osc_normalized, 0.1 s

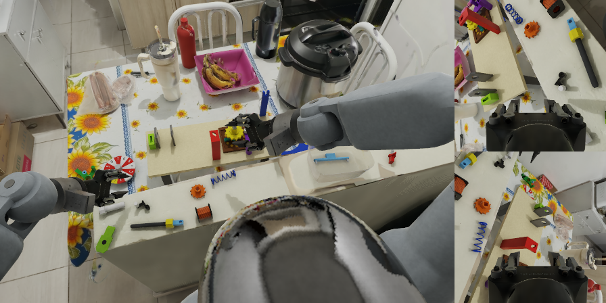R 466 -80 338, 55 50 -67, 67 22 71, 51. L 436 233 242, 39 -46 -80, -73 37 -58, 44. Camera 4 48 1019, 51 -13 -85, -25 -97 0

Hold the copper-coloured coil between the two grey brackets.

[-0.084, 0.066, -0.060, 0.019, 0.131, -0.053, -0.02, -0.013, 0.073, -0.017, 0.036, 0.094, 0.090, 0.13]
